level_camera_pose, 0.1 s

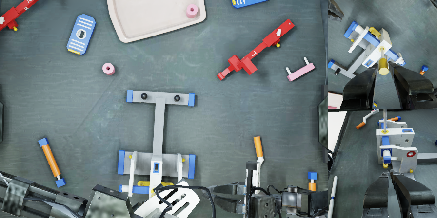R 104 775 -153, -94 34 6, 7 1 100, 0. L -6 697 -149, 0 100 1, -77 1 -63, 15. Camera 871, 2 100 3, 100 -2 0
R526694212406534506507501600000 L498674213500600501423501437015

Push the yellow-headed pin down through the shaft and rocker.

L499677213500600501423501437000
